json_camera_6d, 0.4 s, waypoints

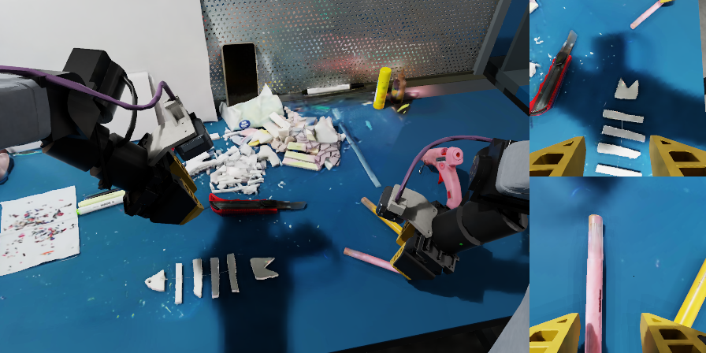R 212 117 664, -47 41 78, 42 -68 60, 35. L -99 29 576, 68 42 60, 32 56 -76, 37. Camera 579, 0 -73 -69
{"right": {"position": [0.212, 0.117, 0.664], "rotation": [-0.777, -0.613, -0.142, 0.423, -0.676, 0.603], "gripper": 0.035}, "left": {"position": [-0.099, 0.029, 0.576], "rotation": [0.656, -0.712, -0.250, 0.323, 0.564, -0.760], "gripper": 0.037}}

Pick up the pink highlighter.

{"right": {"position": [0.206, 0.117, 0.665], "rotation": [-0.758, -0.627, -0.178, 0.415, -0.676, 0.610], "gripper": 0.034}, "left": {"position": [-0.038, 0.031, 0.589], "rotation": [0.616, -0.588, -0.523, -0.008, 0.660, -0.751], "gripper": 0.034}}
